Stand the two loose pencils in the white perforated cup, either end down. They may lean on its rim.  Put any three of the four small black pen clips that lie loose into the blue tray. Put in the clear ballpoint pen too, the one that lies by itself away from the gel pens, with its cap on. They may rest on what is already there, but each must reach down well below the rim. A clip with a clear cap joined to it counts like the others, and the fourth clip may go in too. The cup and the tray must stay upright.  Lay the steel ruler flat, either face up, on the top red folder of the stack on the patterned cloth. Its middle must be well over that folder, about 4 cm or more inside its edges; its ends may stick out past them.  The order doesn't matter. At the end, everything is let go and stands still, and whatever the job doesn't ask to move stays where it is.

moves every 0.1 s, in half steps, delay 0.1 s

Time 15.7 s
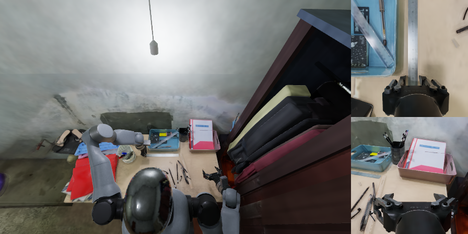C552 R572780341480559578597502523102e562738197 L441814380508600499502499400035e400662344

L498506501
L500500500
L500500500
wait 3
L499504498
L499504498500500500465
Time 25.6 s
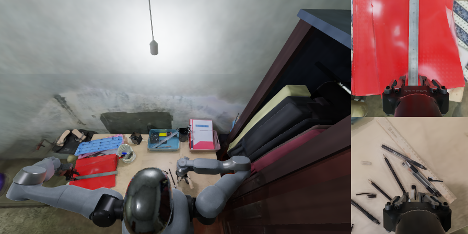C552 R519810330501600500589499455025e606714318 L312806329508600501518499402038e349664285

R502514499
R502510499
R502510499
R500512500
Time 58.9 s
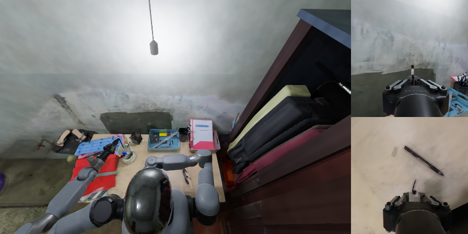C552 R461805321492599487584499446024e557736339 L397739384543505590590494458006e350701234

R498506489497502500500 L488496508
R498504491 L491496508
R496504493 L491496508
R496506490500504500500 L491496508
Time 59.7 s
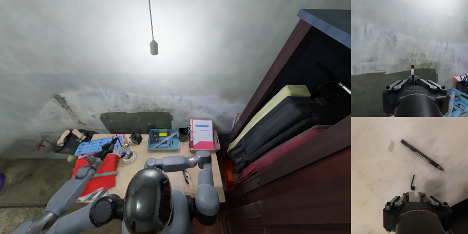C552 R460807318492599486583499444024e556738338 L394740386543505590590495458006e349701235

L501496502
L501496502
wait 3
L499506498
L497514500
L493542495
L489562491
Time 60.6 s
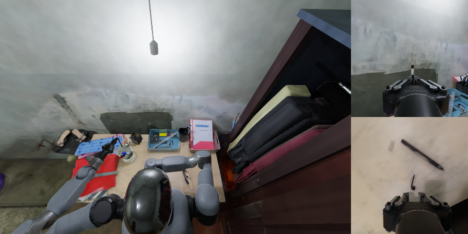C552 R459807318492599486583499444024e556738338 L394741386543503590590494457006e349700237

L485576489
L485570489
L489544494e503524503
L490536495e508534493
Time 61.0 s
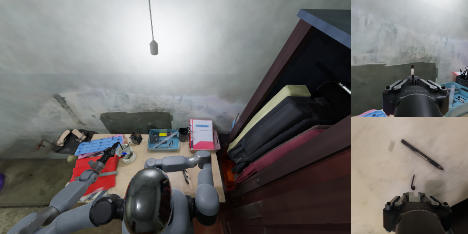C552 R459807318492599486583499444024e556738338 L393754384543504590590494457006e347700242

R500502500 L490534495
L492532494
R501512502 L495526497e511534488
R503520503 L496522498e515544481
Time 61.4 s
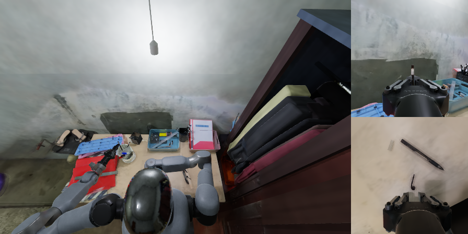C552 R459807317492599486583499444024e556738338 L392760383543504590590495457006e348705242

R504522502 L492522497
R504518502e505516488 L493518498
R501514502e504516489 L495514497e515534484
R502512499 L496514495e518540479
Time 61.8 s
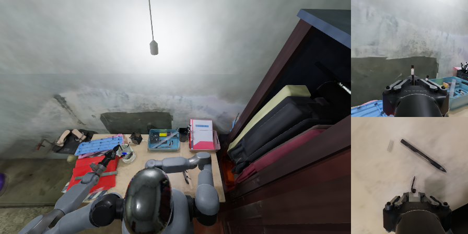C552 R460811318492599486583499444024e557740336 L391763383543504590590495457006e350710240

R501508502 L493510498
R501510502 L496510498
R501512502 L497514497e514528488
R501510502 L497512497e517532485
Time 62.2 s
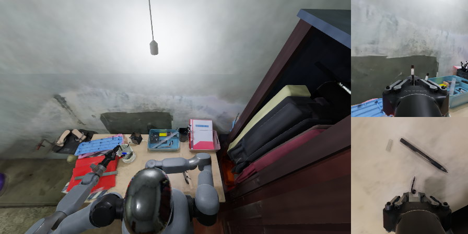C552 R460813318492599486583499444024e557742335 L391765382543504590590495457006e352715237

R501506502500500500475 L494506500500500500514
R501504502500500500475 L497502500500502500513
R503504500500500500486 L497502500500500500510
R501502502500500500490 Le508510493
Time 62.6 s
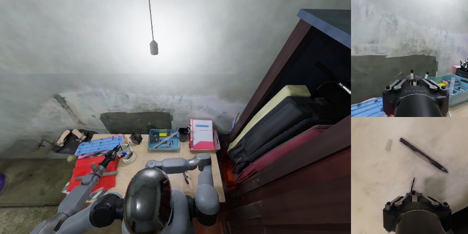C552 R460814318492599486583499444011e557742335 L391766382544504590590495457016e354718236

R501502502500500500490 Le508510493
R501502502500500500490
hold
hold
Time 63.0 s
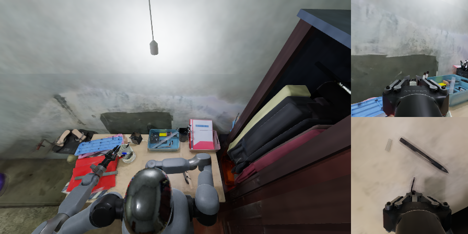C552 R460814318492599486583499444011e557742335 L390767382543504590590495457017e354719235

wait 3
R502486506 L500500497
R505468509 L498498494
R507448523 L488488471
R508438533503498500490 L478478448
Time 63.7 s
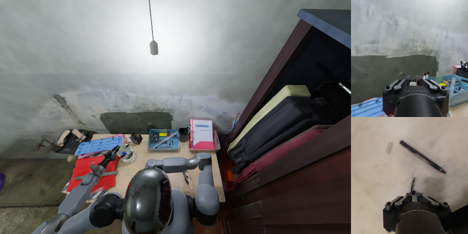C552 R460810319492599485583498444011e557740336 L390766381543504590590495457017e355719233

R512450550507492499490 L473474442500500500540e528488435
R516464561511486498490 L475472445500500500540e532492437
R521476569513486497490 L479478455500498500532
R522482571513488494490 L484482464500500500513
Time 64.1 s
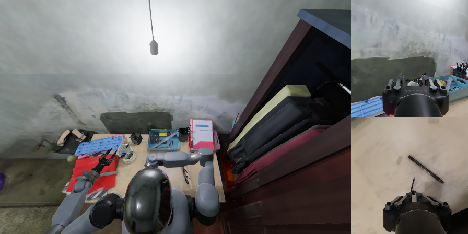C552 R463801329493599490587501450011e559732341 L384761370543504590590495457051e360716223

R524484570513490494490 L493490480
R522484568513488497490 L498498494
R524484570512488495490
R522484571512488495490
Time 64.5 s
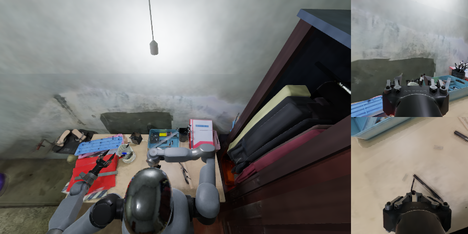C552 R467798343497600499591502458011e561724344 L383759366543504590590495457059e361715219

R521484572513488497490
R522486571513488497490 Le506508495
R521484569513488497490 Le506508495
R521484569513488497490
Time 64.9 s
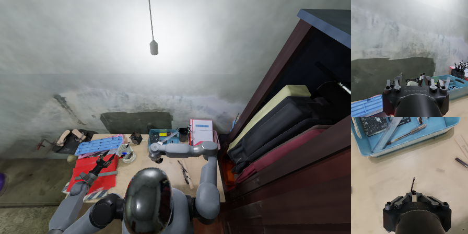C552 R471795357499600507595503468011e563718346 L383759366543504590590495457059e362715219

R522486571513488497490e512462508
R524488570512488495490e512462508
R525490571509492495490
R522492571506496498490
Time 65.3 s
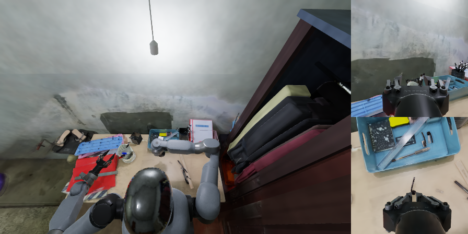C552 R475793371501599516597503477011e565712347 L383759366543504590590495457059e362715218

R525492571
R525492571
R524494572
R521496572
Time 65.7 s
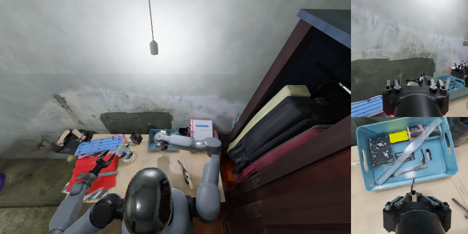C552 R480792385502598517598502479011e567709347 L383759366543504590590495457059e362715218

R522500571
R522504571
R517520562
R515536556
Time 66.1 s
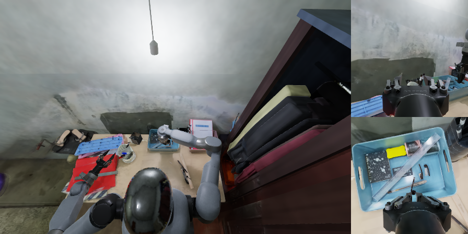C552 R485793399501598518598502478011e566709348 L383759366543504590590495457059e362715218

R509550535e486536496
R506552519e488540492
R497544505
R497532505
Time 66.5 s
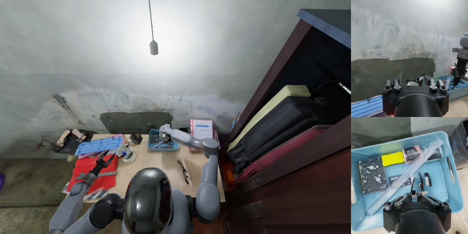C552 R487803406502598518597502478011e564714347 L383759366543504590590495457059e362715218

R497526505
R497524503
R498518501
R498512501
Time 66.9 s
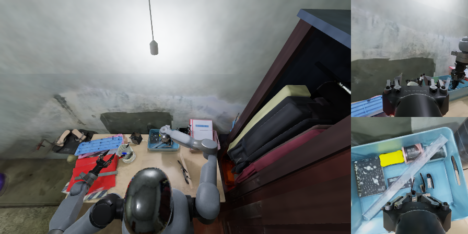C552 R487808407502598518597503478011e562716347 L383759366543504590590495457059e362715218

R497510500
R497510500
R497512500e498516494
R498510501e496516495
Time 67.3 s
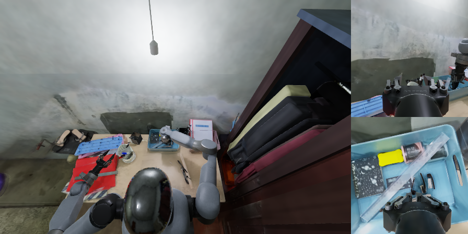C552 R487810407502598518597502478011e562718347 L383759366543504590590495457059e362715218

R496508498
R496502501500500500515
R496498501501500502515
R496496501501500502512
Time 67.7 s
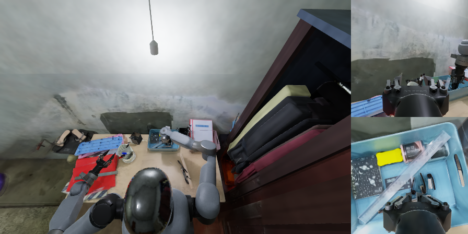C552 R487812407502598518597502478017e561720346 L383759366543504590590495457059e362715218

R496496498
R497496500
hold
hold
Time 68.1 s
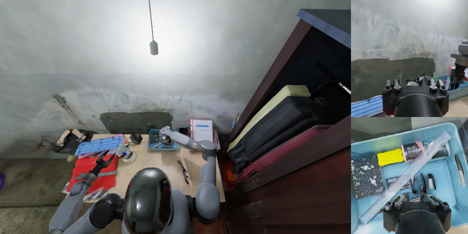C552 R486812407501598518597503478024e562719346 L383759366543504590590495457059e362715218

hold
R500492497
R500484497
R499458496
R501436492
R498424489
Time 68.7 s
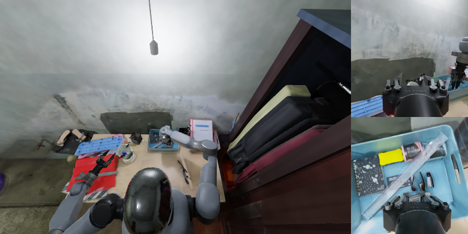C552 R487806406502598518597502477024e563718346 L383759366543504590590495457059e362715218

R498426486
R497432481500498500525
R497436479500498500525
R498448480501500502517
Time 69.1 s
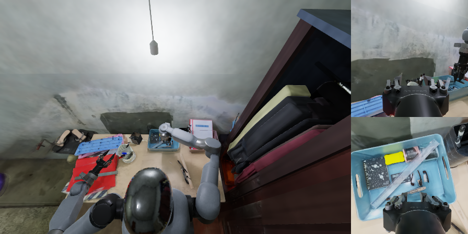C552 R487792402502598517597502478039e566712347 L383759366543504590590495457059e362715218

R498458483
R501478489
R497492497
hold
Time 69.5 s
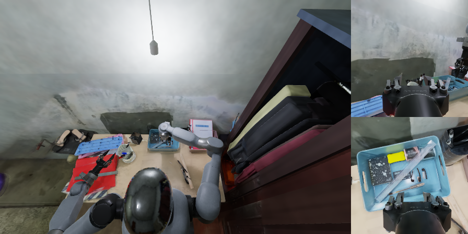C552 R486785399501598518597503478049e568709347 L383759366543504590590495457059e362715218

hold
hold
hold
hold
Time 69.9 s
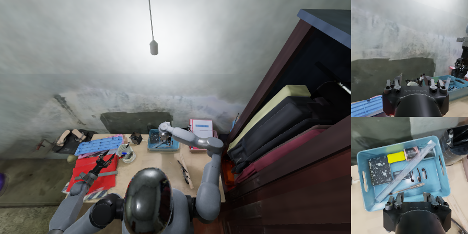C552 R486785399501598518597503478049e569709347 L383759366543504590590495457059e362715218

hold
hold
hold
hold
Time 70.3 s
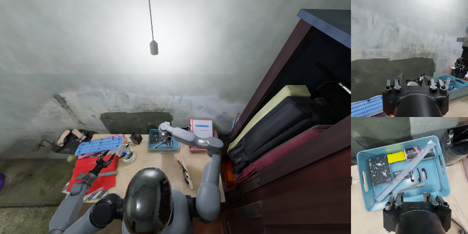C552 R486785399501598518597503478049e569709347 L383759366543504590590495457059e362715218

hold
hold
hold
hold
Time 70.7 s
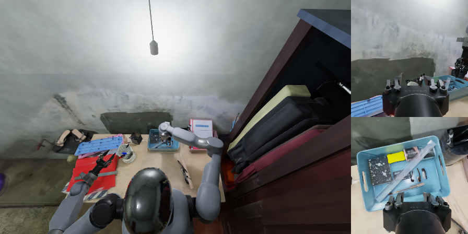C552 R486785399501598518597503478049e569709347 L383759366543504590590495457059e362715218

done
